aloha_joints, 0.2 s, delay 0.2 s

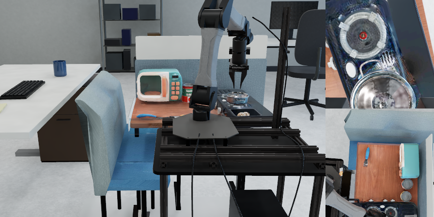R joints -33 102 80 -54 -4 -18, 287 -188 126, 24 -7 -97, -25 -97 1, 23. Camera -1112 144 446, 96 -1 -29, -1 -100 0
[-0.576, 1.783, 1.395, -0.943, -0.071, -0.315, 0.31]

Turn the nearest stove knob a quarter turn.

[-0.382, 1.694, 1.258, -0.896, 0.030, -0.299, 0.00]
